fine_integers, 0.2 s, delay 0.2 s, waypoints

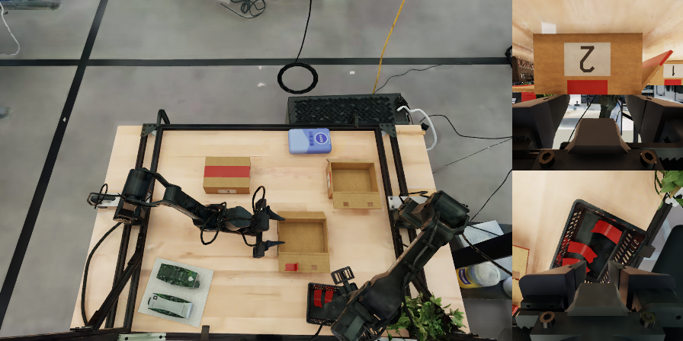R -273 -220 114, -3 1 -100, -94 -33 2, 23. L -58 -41 73, -3 -93 -36, 100 -3 0, 68. Camera -290 16 1059, 41 2 -91, 1 -100 -2
-27346,-22028,11385,25542,-18163,-500,2304,-5751,-4070,7335,15035,14571,-10320,6786

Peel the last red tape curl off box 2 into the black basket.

-21729,-15422,12450,30119,-8965,-1314,2410,-5745,-4071,7344,15038,14576,-10316,6846
